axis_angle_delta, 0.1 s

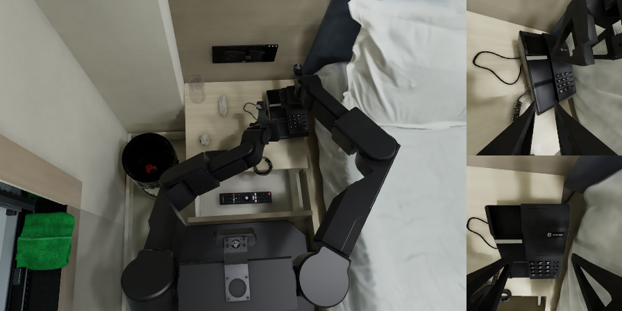R 596 -274 461, 14 -1 -99, 7 -100 2, 95. L 506 -180 457, 52 -52 -68, -22 -85 47, 30. Camera 50 38 1548, 31 -6 -95, -6 -100 4

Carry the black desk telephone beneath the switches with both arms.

right position: -0.1 -0.4 -0.1; rotation: 0.19 0.68 -0.71 0.6; gripper: 9.6
left position: 0.3 -0.1 -1.2; rotation: -0.33 0.73 0.59 2.6; gripper: 3.0
